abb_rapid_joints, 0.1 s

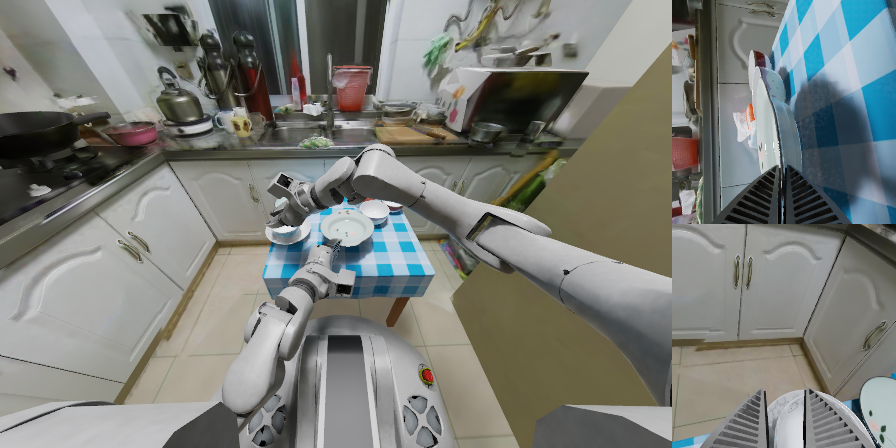R joints 7 -22 -62 -114 45 -63 7, 507 238 130, 34 71 -62, 94 -23 25, 35. L joints 80 26 33 -144 93 23 -35, 453 18 80, 89 -31 -33, -31 10 -95, 3. Base. Head 0 42. Camera 41 25 535, 74 0 -67, 1 -100 0
T_ROB_R: MoveAbsJ [6.7,-22.3,-61.6,-114.4,44.8,-63.3,7.2], vmax, fine, tool0;
T_ROB_R: g_MoveTo 34.5;
T_ROB_L: MoveAbsJ [79.7,26.5,33.4,-144.2,93.4,22.7,-35.3], vmax, fine, tool0;
T_ROB_L: g_MoveTo 3.4;
Set_base [0.0,0.0,0.0];
Set_head [0.0,42.4];

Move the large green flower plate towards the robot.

T_ROB_R: g_MoveTo 35.8;
T_ROB_L: MoveAbsJ [80.1,26.7,33.4,-144.5,93.5,22.7,-35.1], vmax, fine, tool0;
T_ROB_L: g_MoveTo 0.0;
Set_base [-0.1,-0.2,0.0];
